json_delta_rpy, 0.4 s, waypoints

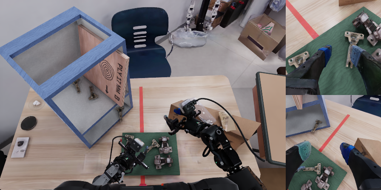R 326 -113 237, 65 59 -47, 59 -79 -16, 50. L 250 -1 72, 65 -56 -50, -67 -75 -3, 32. Camera -2 1 925, 52 0 -85, -2 -100 -1

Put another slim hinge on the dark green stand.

{"right": {"position": {"x": 0.1, "y": -0.1, "z": 0.0}, "grip": 0.53}, "left": {"position": {"x": 101.3, "y": 81.1, "z": -2.8}, "rotation": {"roll": 2.2, "pitch": -2.0, "yaw": 28.5}, "grip": 0.42}}
